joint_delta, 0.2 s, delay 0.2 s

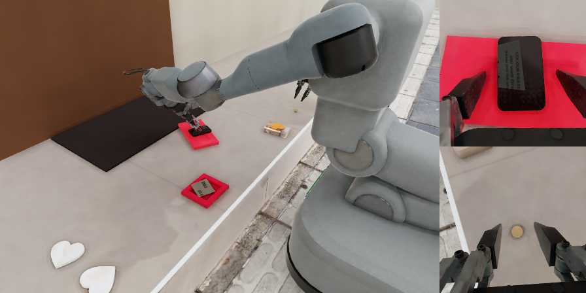R joints -85 -3 13 79 40 19 -55, 322 -479 75, 16 52 -84, 95 -30 0, 41. L joints -1 -83 36 -26 -1 -12 80, 572 -16 32, -22 -50 -84, -92 40 0, 83. Camera -149 814 686, 49 -67 -56, -81 -59 0

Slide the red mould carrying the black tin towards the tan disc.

R500500500500500500500501 L488524503437503542516502
